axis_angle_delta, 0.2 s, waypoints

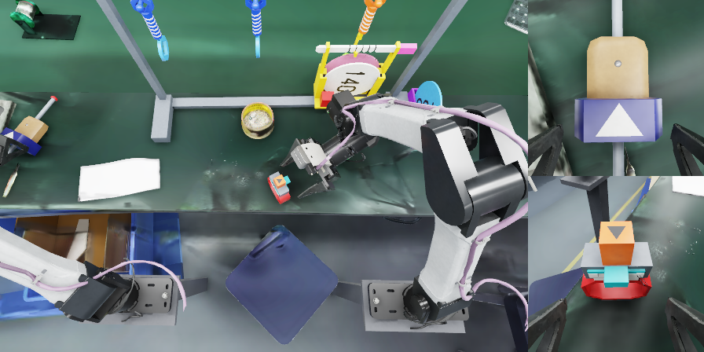R 259 -53 50, -42 77 -49, 88 47 0, 79. L 339 642 56, 36 -17 -92, -37 -93 2, 89. Camera 55 3 715, 30 2 -95, 2 -100 -2

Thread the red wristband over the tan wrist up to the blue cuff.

right position: 0.0 0.0 0.0; gripper: 8.0
left position: 0.5 -0.4 -0.8; rotation: -0.59 -0.75 -0.32 0.7; gripper: 8.9
